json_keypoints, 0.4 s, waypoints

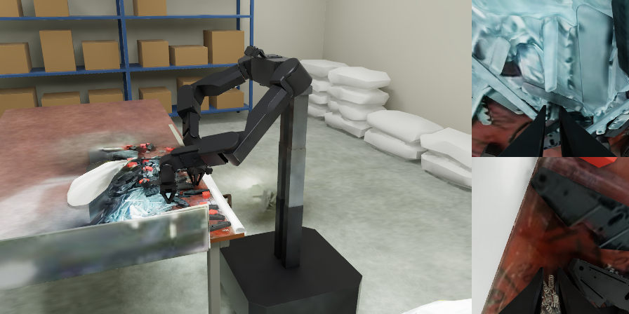R 463 -53 17, 7 4 -100, 90 42 8, 15. L 613 90 20, -2 -10 -100, -12 -99 10, 14. Base. Camera 855 1685 796, -30 -89 -34, -95 32 0
{"right": {"points": [454.5, -57.5, 136.7, 446.9, -60.4, 15.6, 478.8, -45.4, 18.5]}, "left": {"points": [614.8, 101.2, 139.2, 610.9, 72.7, 21.5, 615.2, 106.8, 18.1]}, "base": [0.0, 0.0, 0.000]}

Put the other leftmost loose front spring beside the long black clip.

{"right": {"points": [454.5, -60.6, 135.6, 446.8, -63.0, 14.6, 478.3, -48.1, 17.4]}, "left": {"points": [615.2, 101.5, 137.2, 611.7, 72.3, 19.6, 616.5, 106.7, 16.1]}}
